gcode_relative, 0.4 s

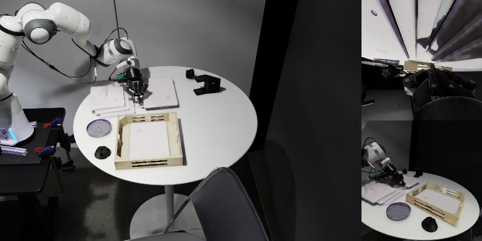R 621 82 46, 24 -78 -58, 94 32 -4, 2. Camera 828 -1202 1006, 0 76 -65, 100 0 0

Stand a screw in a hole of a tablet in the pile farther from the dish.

G91 G1 X0.0 Y0.0 Z0.0 A0.3 B-0.1 C-0.1 S1.4
